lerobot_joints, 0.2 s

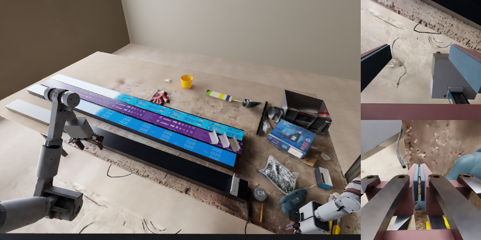R joints 91 -37 -102 -122 53 102 -32, 248 -442 53, 0 0 -100, 90 -43 0, 3. L joints -115 -85 103 -114 -12 134 -19, 533 410 192, 4 1 -100, 1 -100 -1, 78. Torso joints 644. Base. Camera 114 1 803, 71 0 -71, 0 -100 0
{"right_j1.pos": 91.3, "right_j2.pos": -37.0, "right_j3.pos": -101.6, "right_j4.pos": -121.9, "right_j5.pos": 53.3, "right_j6.pos": 101.7, "right_j7.pos": -32.3, "right_grip.pos": 3, "left_j1.pos": -114.6, "left_j2.pos": -85.2, "left_j3.pos": 102.9, "left_j4.pos": -113.9, "left_j5.pos": -11.8, "left_j6.pos": 134.4, "left_j7.pos": -19.4, "left_grip.pos": 100, "t1.pos": 644.0, "forward.pos": 0.0, "left.pos": 0.0, "turn_left.pos": 0.0}

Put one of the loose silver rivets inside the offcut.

{"right_j1.pos": 91.2, "right_j2.pos": -37.4, "right_j3.pos": -99.5, "right_j4.pos": -122.9, "right_j5.pos": 53.8, "right_j6.pos": 104.0, "right_j7.pos": -32.7, "right_grip.pos": 0, "left_j1.pos": -114.6, "left_j2.pos": -85.2, "left_j3.pos": 102.9, "left_j4.pos": -113.9, "left_j5.pos": -11.8, "left_j6.pos": 134.4, "left_j7.pos": -19.4, "left_grip.pos": 100, "t1.pos": 644.0, "forward.pos": 0.0, "left.pos": 0.0, "turn_left.pos": 0.0}
